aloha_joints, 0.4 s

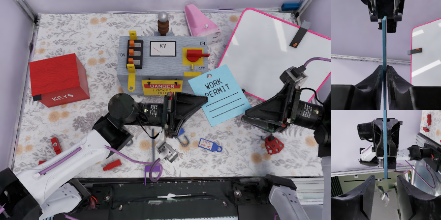R joints -15 54 57 -44 -81 49, 184 -175 352, 37 92 -11, -2 -11 -99, 33. L joints -46 80 48 42 50 82, 219 -70 339, -11 -99 10, -2 -10 -99, 4. Camera 22 27 893, 31 -1 -95, -3 -100 0
[-0.800, 1.398, 0.832, 0.728, 0.874, 1.435, 0.04, -0.258, 0.935, 0.996, -0.769, -1.412, 0.853, 0.38]

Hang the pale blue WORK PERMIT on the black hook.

[-0.800, 1.399, 0.835, 0.737, 0.880, 1.435, 0.00, -0.258, 0.935, 0.995, -0.769, -1.412, 0.853, 0.38]
